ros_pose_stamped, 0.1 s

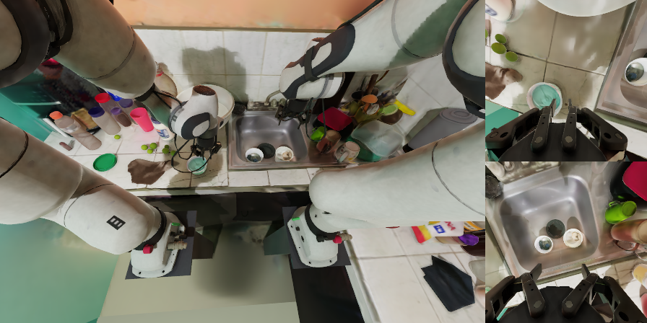R 424 -262 342, 0 0 -100, -28 -96 0, 88. L 321 141 244, -4 13 -99, 26 -96 -13, 30. Camera -110 6 882, 53 -5 -85, -5 -100 3
right_pose: {position: {x: 0.4241, y: -0.2615, z: 0.3422}, orientation: {x: 0.990, y: -0.141, z: -0.002, w: 0.000}}
right_gripper: {position: 0.0876}
left_pose: {position: {x: 0.3206, y: 0.1409, z: 0.2438}, orientation: {x: -0.989, y: -0.132, z: 0.012, w: 0.066}}
left_gripper: {position: 0.0304}

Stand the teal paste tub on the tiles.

right_pose: {position: {x: 0.4240, y: -0.2615, z: 0.3422}, orientation: {x: 0.990, y: -0.141, z: -0.002, w: 0.000}}
right_gripper: {position: 0.0878}
left_pose: {position: {x: 0.3252, y: 0.1429, z: 0.3228}, orientation: {x: -0.991, y: -0.132, z: 0.001, w: 0.009}}
left_gripper: {position: 0.0706}
